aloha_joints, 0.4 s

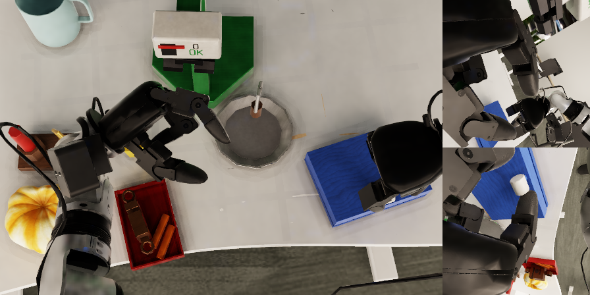R joints -46 -56 67 40 -97 -65 -69, 216 -209 57, -5 -4 -100, -24 97 -2, 37, tips 2 59 132, 0 106 127, -44 44 62. L joints -36 17 -23 54 -37 -49 -57, 263 31 212, -58 -78 -24, -57 60 -57, 39, tips 15 -57 131, 14 -102 134, -33 -36 59. Camera 65 55 777, 34 -6 -94, -18 -98 0
[-0.631, 0.304, -0.402, 0.941, -0.651, -0.854, -0.987, 0.40, 0.015, -0.057, 0.131, 0.014, -0.102, 0.134, -0.033, -0.036, 0.059, -0.808, -0.979, 1.173, 0.704, -1.699, -1.135, -1.206, 0.37, 0.002, 0.059, 0.132, 0.000, 0.106, 0.127, -0.044, 0.044, 0.062]

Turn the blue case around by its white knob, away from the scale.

[-0.631, 0.304, -0.402, 0.941, -0.651, -0.854, -0.987, 0.45, 0.015, -0.058, 0.131, 0.014, -0.101, 0.134, -0.033, -0.036, 0.059, -0.434, -1.247, 0.844, 0.308, -0.919, -0.911, -0.475, 0.44, 0.002, 0.059, 0.132, 0.000, 0.106, 0.127, -0.044, 0.044, 0.062]
